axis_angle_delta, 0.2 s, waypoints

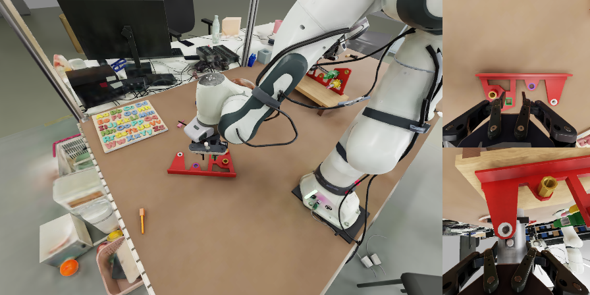R 525 -91 213, 5 93 -36, -98 10 14, 65. L 367 806 67, 1 0 -100, 64 77 1, 43. Camera 4 1086 669, 47 -45 -76, -62 -78 7

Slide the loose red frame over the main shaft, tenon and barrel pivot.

right position: 0.3 -0.1 -1.7; rotation: -0.46 -0.85 -0.27 1.5; gripper: 2.4
left position: 0.0 0.0 0.1; rotation: -0.35 -0.66 -0.67 0.7
